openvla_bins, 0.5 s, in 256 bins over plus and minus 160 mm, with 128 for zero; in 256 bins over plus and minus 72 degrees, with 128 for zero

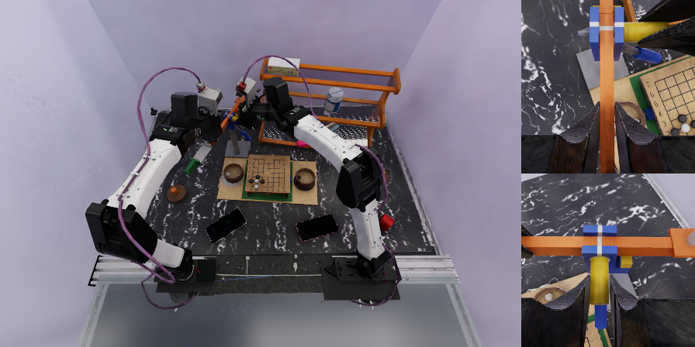R -76 -193 820, -85 -16 50, 41 -79 45, 17. L -143 -149 795, 37 -37 85, 91 33 -25, 12. Camera 845, -4 -51 -86

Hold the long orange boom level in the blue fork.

132 129 127 126 129 128 0 128 128 128 128 128 128 0
